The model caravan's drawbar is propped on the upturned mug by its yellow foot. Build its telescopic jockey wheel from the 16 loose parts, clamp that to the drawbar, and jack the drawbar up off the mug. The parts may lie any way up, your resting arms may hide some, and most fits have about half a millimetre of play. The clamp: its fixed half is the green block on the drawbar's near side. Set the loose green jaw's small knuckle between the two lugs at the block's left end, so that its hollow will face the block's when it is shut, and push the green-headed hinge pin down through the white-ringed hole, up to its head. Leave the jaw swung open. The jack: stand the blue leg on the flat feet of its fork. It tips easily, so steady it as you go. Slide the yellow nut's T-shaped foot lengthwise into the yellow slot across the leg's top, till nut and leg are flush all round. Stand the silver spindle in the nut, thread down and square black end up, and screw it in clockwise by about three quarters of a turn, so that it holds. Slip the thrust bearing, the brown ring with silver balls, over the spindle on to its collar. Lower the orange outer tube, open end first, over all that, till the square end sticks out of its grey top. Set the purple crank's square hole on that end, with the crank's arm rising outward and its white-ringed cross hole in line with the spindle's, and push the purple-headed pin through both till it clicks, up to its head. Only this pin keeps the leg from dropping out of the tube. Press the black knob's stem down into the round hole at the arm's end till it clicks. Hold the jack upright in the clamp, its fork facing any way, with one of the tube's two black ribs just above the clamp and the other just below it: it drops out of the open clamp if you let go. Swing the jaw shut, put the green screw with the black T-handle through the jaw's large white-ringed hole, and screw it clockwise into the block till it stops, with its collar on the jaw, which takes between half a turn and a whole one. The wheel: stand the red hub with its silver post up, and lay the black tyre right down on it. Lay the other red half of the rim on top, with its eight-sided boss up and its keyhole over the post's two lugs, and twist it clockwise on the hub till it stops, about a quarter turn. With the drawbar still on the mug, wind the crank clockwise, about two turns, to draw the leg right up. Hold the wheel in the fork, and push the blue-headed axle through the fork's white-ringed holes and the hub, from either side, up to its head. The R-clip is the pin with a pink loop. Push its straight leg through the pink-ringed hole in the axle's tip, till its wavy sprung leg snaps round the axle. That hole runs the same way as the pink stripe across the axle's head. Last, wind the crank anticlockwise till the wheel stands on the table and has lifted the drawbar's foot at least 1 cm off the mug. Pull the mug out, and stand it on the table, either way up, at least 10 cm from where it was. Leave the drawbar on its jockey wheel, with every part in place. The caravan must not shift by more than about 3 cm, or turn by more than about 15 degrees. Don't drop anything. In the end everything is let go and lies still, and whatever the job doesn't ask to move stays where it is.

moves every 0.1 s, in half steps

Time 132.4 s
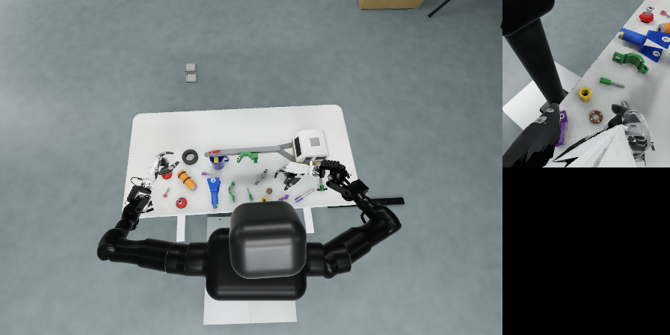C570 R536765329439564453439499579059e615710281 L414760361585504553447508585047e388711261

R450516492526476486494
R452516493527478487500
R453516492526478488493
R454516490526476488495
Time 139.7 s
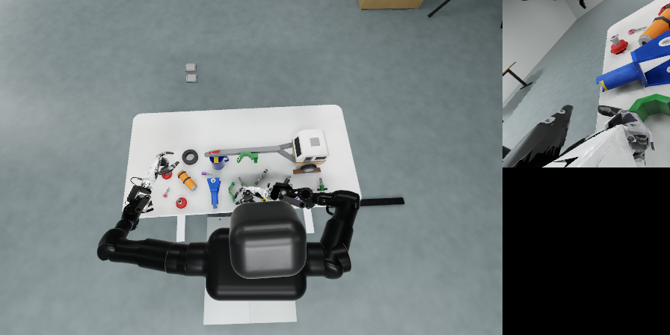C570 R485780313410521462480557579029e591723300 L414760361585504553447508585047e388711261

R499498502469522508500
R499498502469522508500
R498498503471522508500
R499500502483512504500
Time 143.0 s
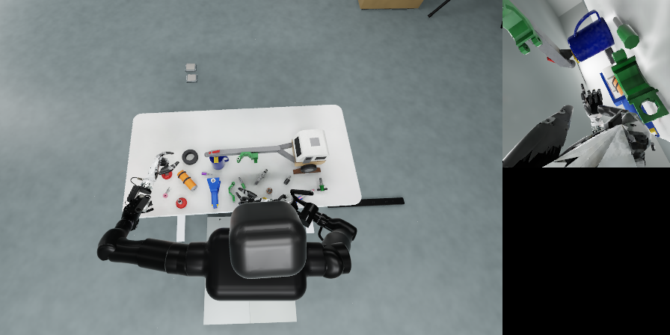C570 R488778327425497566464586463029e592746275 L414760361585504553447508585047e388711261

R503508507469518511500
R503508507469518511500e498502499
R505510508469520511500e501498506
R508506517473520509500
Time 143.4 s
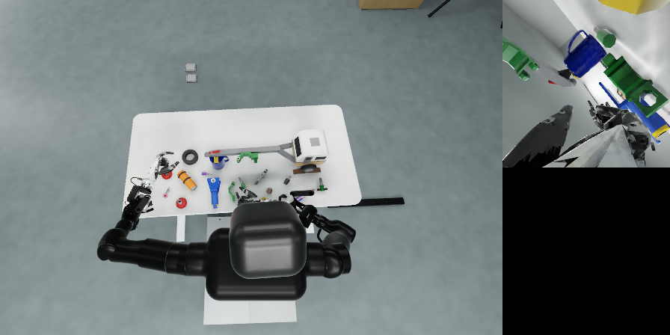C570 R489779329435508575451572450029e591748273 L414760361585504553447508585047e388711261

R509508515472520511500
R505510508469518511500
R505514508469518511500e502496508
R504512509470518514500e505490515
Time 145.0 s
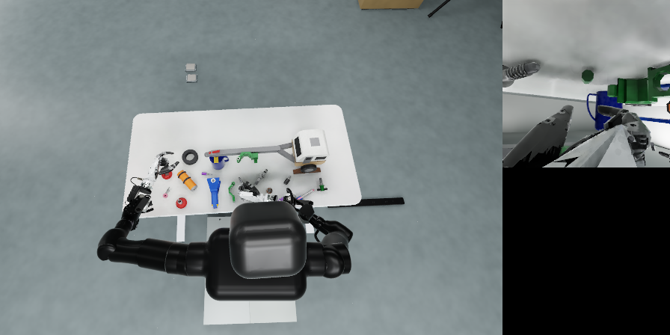C570 R495789337463554576412505453029e589749273 L414760361585504553447508585047e388711261

R501508503490508505500
hold
hold
hold
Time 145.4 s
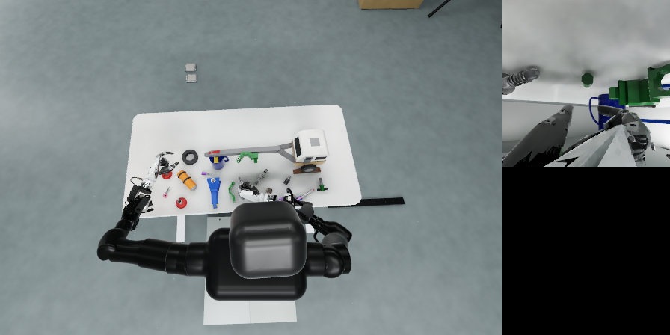C570 R496790338464556575410502456029e588750272 L414760361585504553447508585047e388711261

R499506502497500501500
R499510502
R501512503497502501500
R499512502496502502500
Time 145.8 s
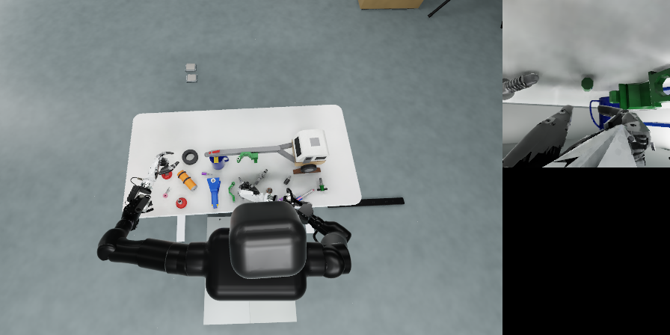C570 R496791338464557574410501456029e587750272 L414760361585504553447508585047e388711261

R500514500
R500514500496502502500e504494509
R500508500e504494509
R506500509
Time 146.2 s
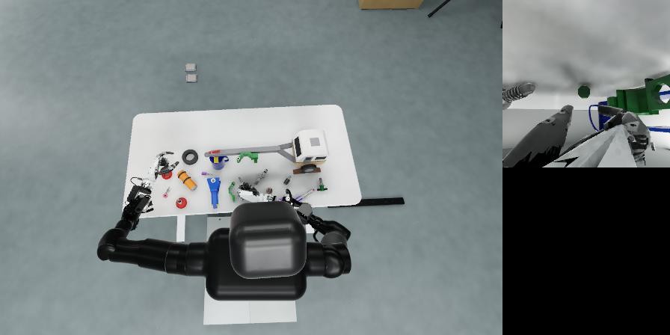C570 R495794337464558573410499457029e587750273 L414760361585504553447508585047e388711261

R504500505
hold
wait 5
R500508500
R500514500
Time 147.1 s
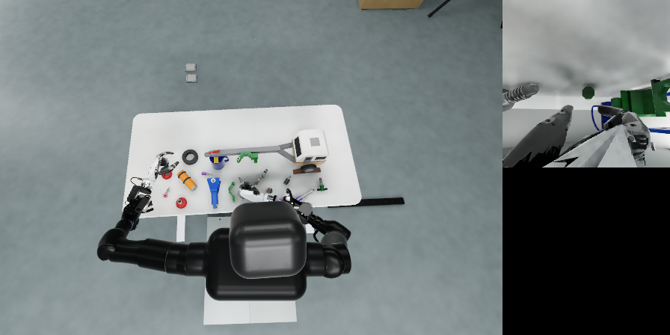C570 R496795338465558574409499458029e587750273 L414760361585504553447508585047e388711261

R499516497
R497514498
R497510498
R498508496
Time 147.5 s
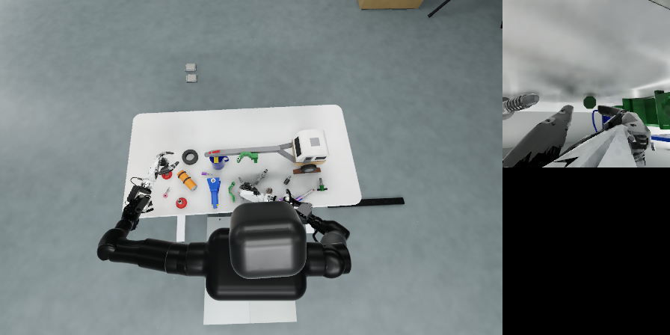C570 R496797339465558574409499458029e586750273 L414760361585504553447508585047e388711261

R498510496e502494511
R498512496e501494513
R501504506501500498488
R499502502501500498488
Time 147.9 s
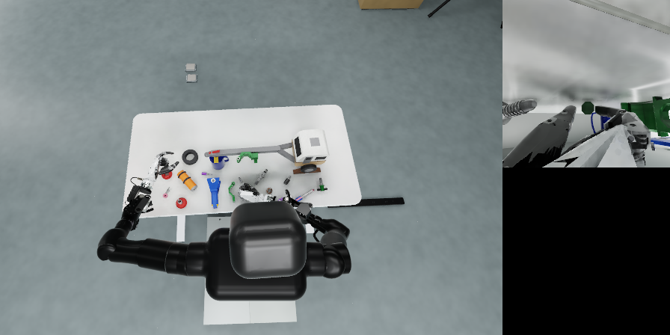C570 R496798338465558573410499457020e587750275 L414760361585504553447508585047e388711261

R498502499501500498495
hold
hold
hold
R498500496500500500494
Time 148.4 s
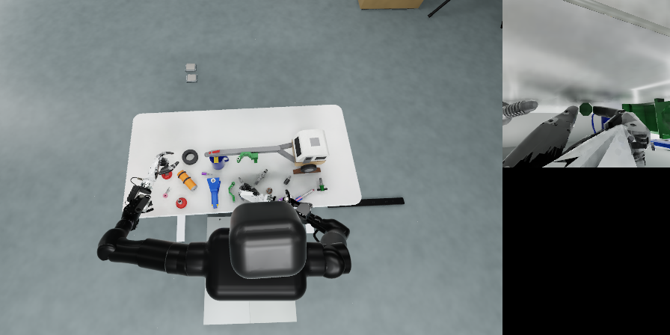C570 R496799338465558574409500458015e587750275 L414760361585504553447508585047e388711261

R498500499500500500494
hold
hold
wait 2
R499500497500500500491
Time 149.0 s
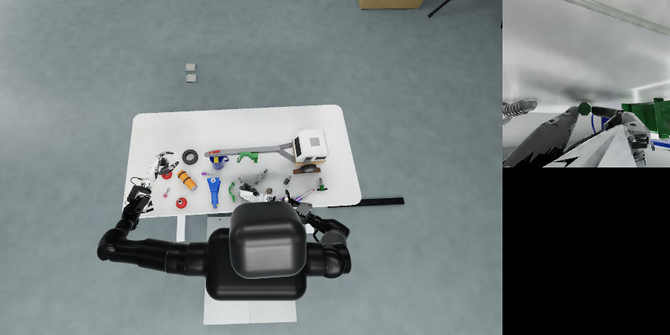C570 R496799338465558574409500458013e586750275 L414760361585504553447508585047e388711261

R499500497500500500491
R498500499500500500491
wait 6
R500480500
R500460500
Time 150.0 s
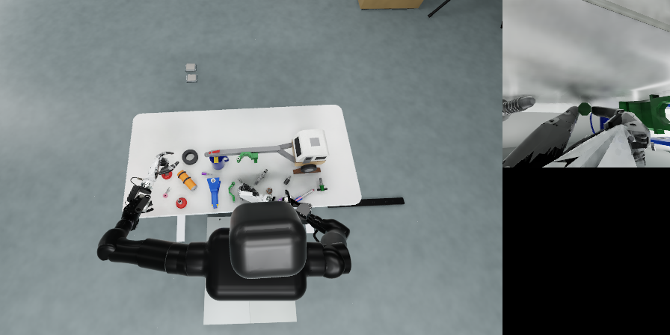C570 R495796338465558573410500457013e587749275 L414760361585504553447508585047e388711261

R501450503503498499491
R501454506507496497491
R498458511519490493491
R494462513527486487491
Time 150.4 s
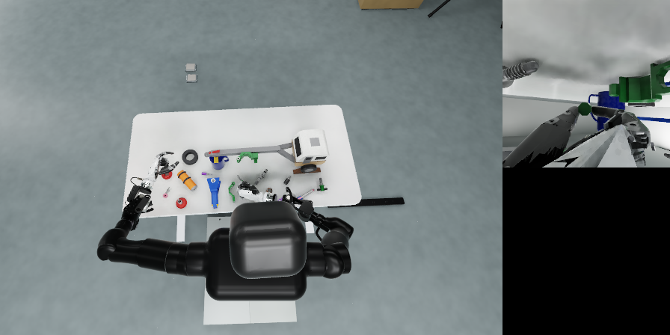C570 R495788339464555576411505454013e589747276 L414760361585504553447508585047e388711261

R493464515531484484491
R492462516531484484491
R492464516531484484491
R490464512531482484491
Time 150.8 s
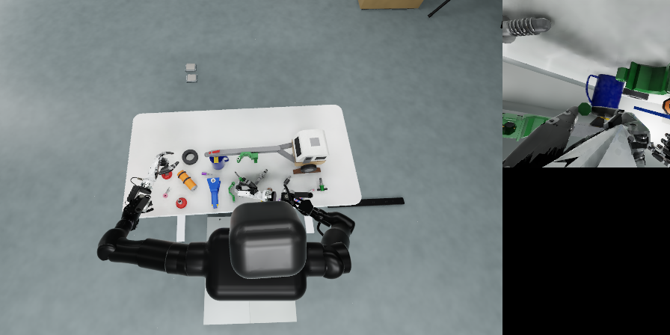C570 R493781341460540583420529447013e590744282 L414760361585504553447508585047e388711261

R490464512531484484491
R491462513532484487491
R491464513532484487491
R491464513531484484491
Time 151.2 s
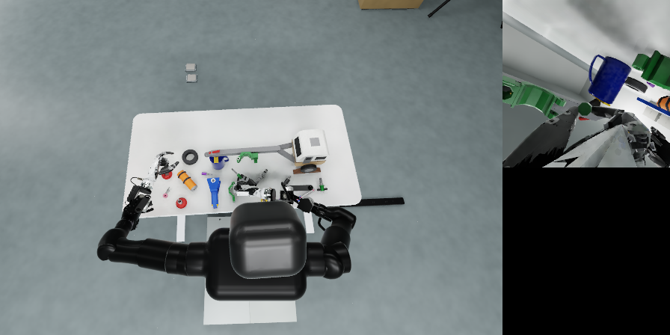C570 R490774344454525585430549447013e591740287 L414760361585504553447508585047e388711261

R492464512531484484491
R492464512533484485491
R492466512530484486491
R491464511530484486491
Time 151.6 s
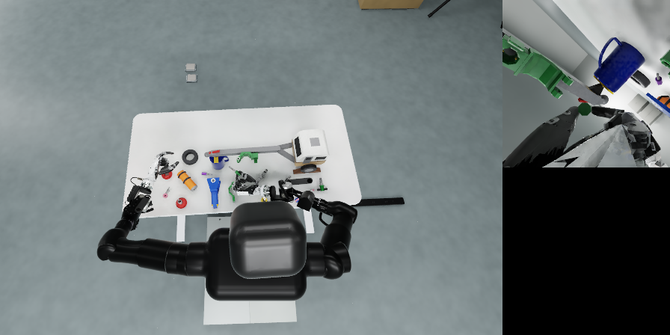C570 R488767346446512583442567453013e591735291 L414760361585504553447508585047e388711261

R492466512533484485491
R491466511532484487491
R492466512532484487491e502458530
R492466509533484485491e502456530
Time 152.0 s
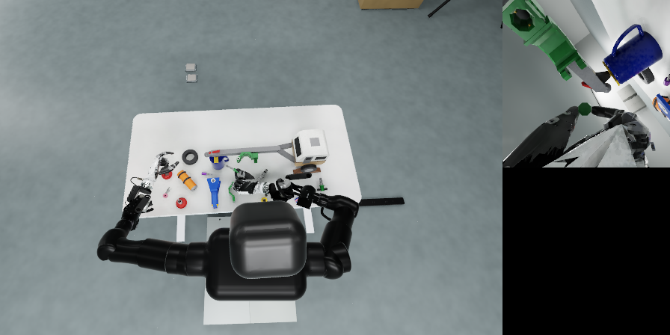C570 R486761347437500578455582464013e591729296 L414760361585504553447508585047e388711261

R495460516535484487491
R494464513532484487491
R494468513532484487491
R494470513532486487491
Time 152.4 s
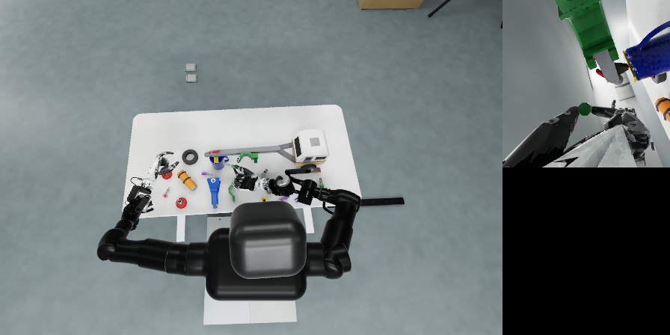C570 R484754348428489568467592481013e590723301 L414760361585504553447508585047e388711261

R496470514532486487491
R494470513532484487491
R496472514532486487491
R496472514533486485491
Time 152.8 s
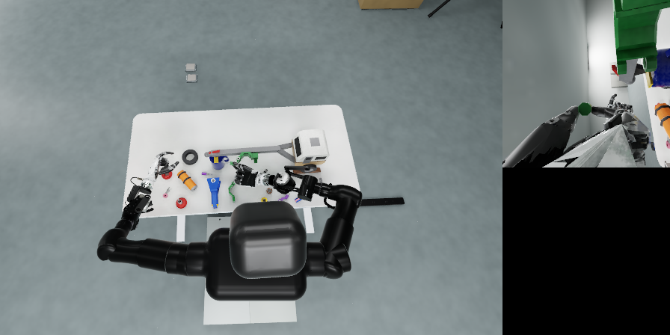C570 R483750349421482558476597497013e590718303 L414760361585504553447508585047e388711261

R496472514532484487491e495460516
R496472517532484487491
R498472518534486488491
R496474517534486488491
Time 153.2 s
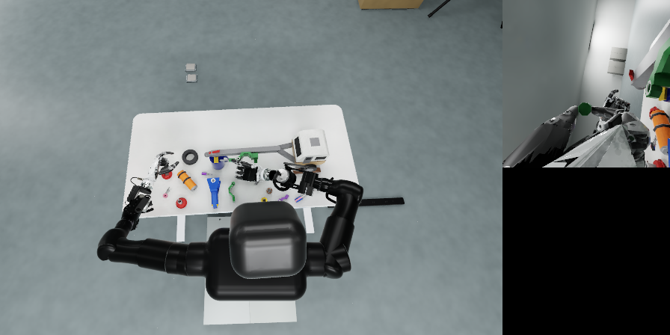C570 R481745351412478542485597520013e588710306 L414760361585504553447508585047e388711261

R498478515532486487491
R496478517532486487491
R498478518532484487491
R498480518532484487491
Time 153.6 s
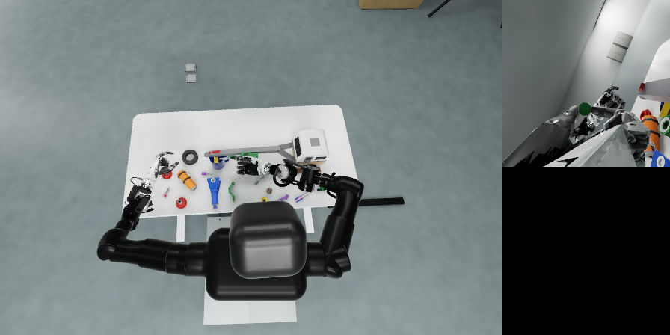C570 R481742353406479528490592539013e587705308 L414760361585504553447508585047e388711261

R498480518532486487491
R496480517532484487491
R495480516532484487491
R496482517532484487491
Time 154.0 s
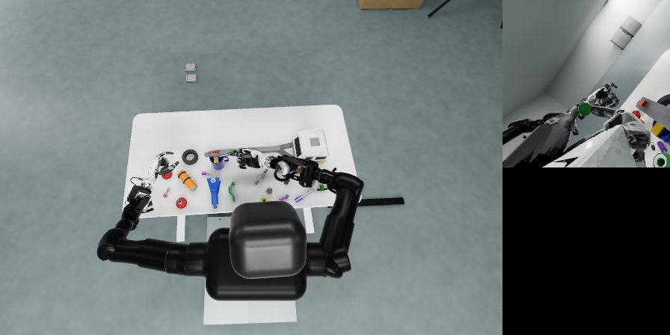C570 R480739356402483512493581558013e585700309 L414760361585504553447508585047e388711261

R496480517530484486491
R496480517530484486491
R496480517532484487491
R498482515532484487491
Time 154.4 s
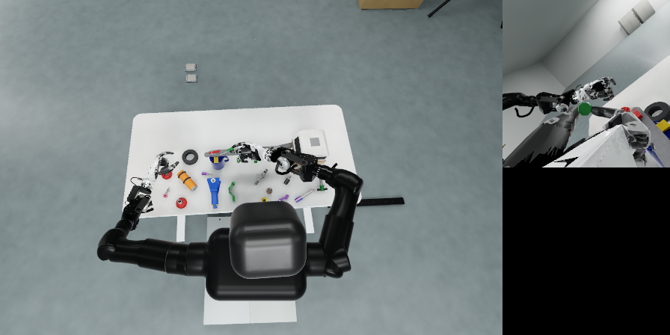C570 R480737358400494495492565576013e582695310 L414760361585504553447508585046e388711261

R498486511519492493491
R498490506
hold
hold
R500492507513494494491
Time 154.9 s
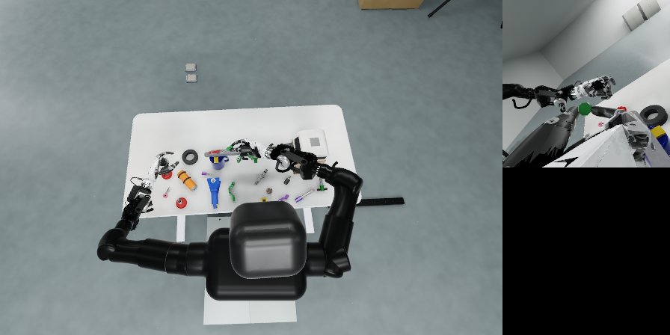C570 R480736359400497492492560580013e581693311 L414760361585504553447508585046e388711261

R499486513526486488491
R499480516530484486491
R498478515530484486491
R498478515530484486491
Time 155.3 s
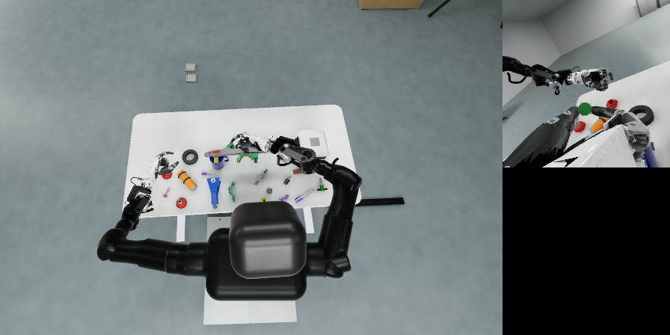C570 R480733362402510481487543589013e578690311 L414760361585504553447508585046e388711261

R496478517531484484491
R498478515533484485491
R498476515532484487491
R499476516530482486491
